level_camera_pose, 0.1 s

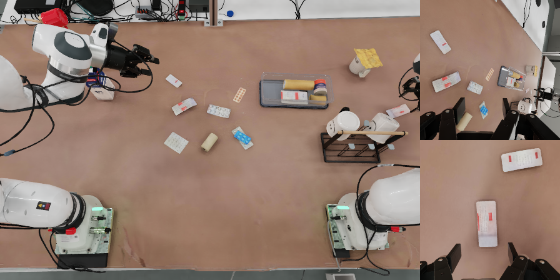R 820 952 524, 0 100 -1, 33 -1 -94, 74. L -220 749 569, 74 64 21, 61 -77 18, 62. Camera 1038, -2 93 36, 100 2 0
R705738381500600499533499406074 L445687392574564521561423518062

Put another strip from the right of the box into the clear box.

R707743382500600500534500406062 L445687392574564520561423518062
